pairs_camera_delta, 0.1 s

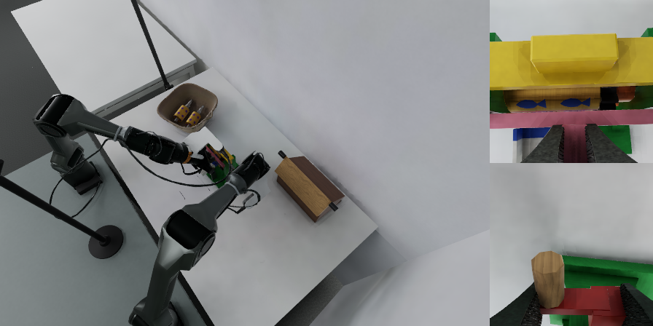R -12 41 938, -17 15 97, -75 61 -23, 51. L -116 -15 912, 44 9 89, 64 66 -39, 14. Camera 902, -1 -50 -86

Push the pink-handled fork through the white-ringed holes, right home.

R: position x=-1 y=-3 z=+2 rotation rx=+0.0 ry=-0.2 rz=+0.8 grip=-11 | L: grip=-5
